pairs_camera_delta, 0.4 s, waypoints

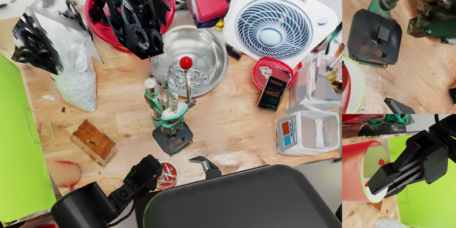R 40 208 769, -97 -8 24, 14 -96 25, 107. L -47 168 761, 43 -26 86, 74 66 -17, 13. Camera 950, 0 -25 -97

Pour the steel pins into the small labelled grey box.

R: position x=-20 y=-2 z=+6 | L: position x=+2 y=-1 z=-2 rotation rx=+0.2 ry=+0.3 rz=+0.2 grip=-13
